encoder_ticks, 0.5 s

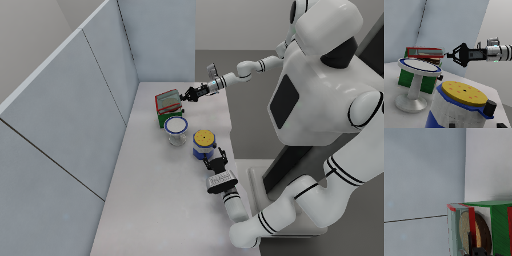R joints -17 105 -113 -93 -49 -2 163, 423 -246 143, 92 21 -33, -33 -4 -94, 0. L joints -22 -120 51 19 105 92 -57, 287 43 89, 22 -96 -19, -92 -27 28, 62. Camera 375 431 730, 0 -64 -77, -100 -1 0
1854,3245,760,992,1488,2024,3903,0,1794,687,2633,2266,3239,3099,1398,62

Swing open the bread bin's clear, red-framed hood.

2209,2823,541,740,1936,2466,3965,0,1794,687,2633,2266,3239,3099,1398,62
